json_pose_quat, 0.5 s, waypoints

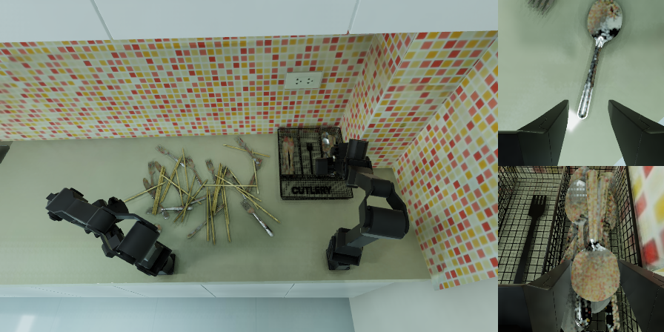R 347 -335 49, 68 -1 -73, 0 -100 2, 37. L 85 422 78, 3 -10 -99, -79 -61 3, 36. Camera -192 -15 896, 54 1 -84, -2 -100 -3
{"right": {"position": [0.347, -0.335, 0.049], "rotation": [0.010, 0.930, 0.006, 0.368], "gripper": 0.037}, "left": {"position": [0.085, 0.422, 0.078], "rotation": [0.036, 0.896, -0.441, 0.035], "gripper": 0.036}}

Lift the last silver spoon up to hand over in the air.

{"right": {"position": [0.316, -0.328, 0.076], "rotation": [0.010, 0.930, 0.008, 0.366], "gripper": 0.052}, "left": {"position": [0.058, 0.467, 0.070], "rotation": [0.036, 0.847, -0.529, 0.045], "gripper": 0.037}}
